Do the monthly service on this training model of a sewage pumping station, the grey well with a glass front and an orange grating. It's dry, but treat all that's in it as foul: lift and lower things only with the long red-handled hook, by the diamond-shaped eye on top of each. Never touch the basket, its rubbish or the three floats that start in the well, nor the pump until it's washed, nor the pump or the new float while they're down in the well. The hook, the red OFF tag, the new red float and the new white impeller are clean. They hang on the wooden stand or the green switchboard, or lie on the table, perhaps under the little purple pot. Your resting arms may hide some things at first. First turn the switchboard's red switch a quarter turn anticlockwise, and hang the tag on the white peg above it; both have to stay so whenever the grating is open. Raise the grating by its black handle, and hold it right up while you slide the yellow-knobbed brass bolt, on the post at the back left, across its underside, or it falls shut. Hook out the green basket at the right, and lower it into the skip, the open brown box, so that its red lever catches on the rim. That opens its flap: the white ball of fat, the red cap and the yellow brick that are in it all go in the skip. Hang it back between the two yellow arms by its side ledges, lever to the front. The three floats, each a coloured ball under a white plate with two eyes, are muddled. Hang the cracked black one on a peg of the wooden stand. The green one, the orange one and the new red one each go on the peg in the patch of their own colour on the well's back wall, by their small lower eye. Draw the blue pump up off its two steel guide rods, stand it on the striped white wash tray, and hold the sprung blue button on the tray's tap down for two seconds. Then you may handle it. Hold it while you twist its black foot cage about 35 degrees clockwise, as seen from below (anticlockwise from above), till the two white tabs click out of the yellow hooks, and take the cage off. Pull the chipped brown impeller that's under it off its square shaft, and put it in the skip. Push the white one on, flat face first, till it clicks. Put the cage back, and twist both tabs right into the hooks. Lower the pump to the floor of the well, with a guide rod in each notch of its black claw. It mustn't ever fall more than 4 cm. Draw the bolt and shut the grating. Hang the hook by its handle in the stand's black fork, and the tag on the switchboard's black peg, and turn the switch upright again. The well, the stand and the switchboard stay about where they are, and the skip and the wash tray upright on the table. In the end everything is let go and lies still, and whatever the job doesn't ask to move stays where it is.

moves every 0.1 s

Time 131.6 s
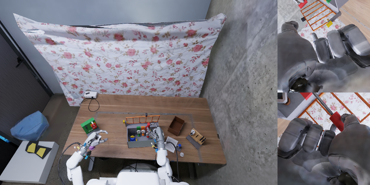C549 R515763391428534561435500424018e553771241 L433754365597525507488519597040e421772247

hold
hold
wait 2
R499499505
R498499510
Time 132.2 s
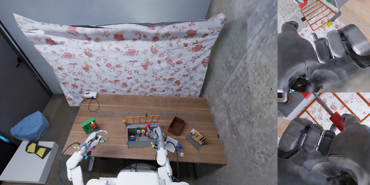C549 R515763392429534561435501424018e553772242 L433754365597525507488519597040e421772247

R497500512
R496500512
R496501512
R497502512
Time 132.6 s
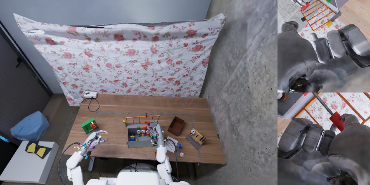C549 R515763397429534561435501424018e553773247 L433754365597525507488519597040e421772247

R497501508
R498504505
R498506504
R498506503
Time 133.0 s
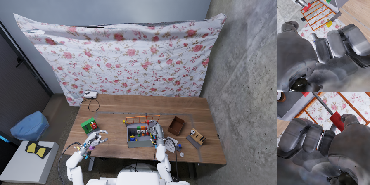C549 R514765399428534561436501424018e553774249 L433754365597525507488519597040e421772247

R499505502
R500506501
R500508500
R500506500
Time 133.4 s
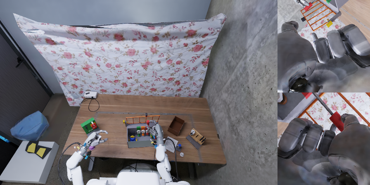C549 R514767399428534561435501424018e553774249 L433754365597525507488519597040e421772247

R500504500
R500502500
hold
hold
R501503493
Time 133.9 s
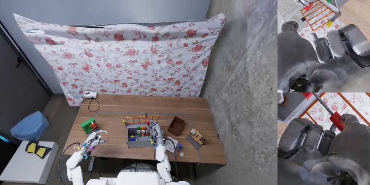C549 R514768399428534561435501424018e553774248 L433754365597525507488519597040e421772247

R502504487
R502504481
R501503477
R487504478
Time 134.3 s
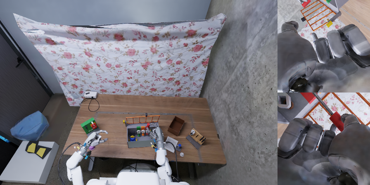C549 R514768392429534561435501424018e553772242 L433754365597525507488519597040e421772247

R474506481
R463505482
R462506484
R475505490e498499498 Le500500500
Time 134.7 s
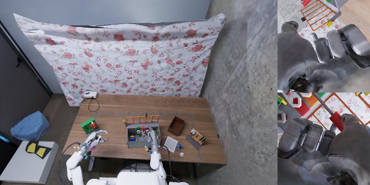C549 R503770387429534562435501424018e550770239 L433754365597525507488519597040e421772247

R475505490
R483502493e504501502 Le500500500
R488500495e509502505 Le500500500
R483501494
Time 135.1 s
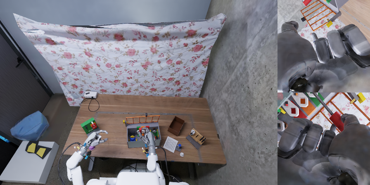C549 R497771384429534561435501424018e552770239 L433754365597525507488519597040e421772247

R484500495e503502504 Le500500500
R477502492
R487501495e503502505 Le500500500
R482501493
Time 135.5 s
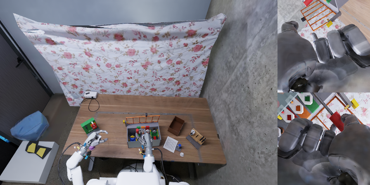C549 R491772382429534561435501424018e552771240 L433754365597525507488519597040e421772247

R489500496e504502506 Le500500500
R485501494
R489501496
R492500497e502502505 Le500500500
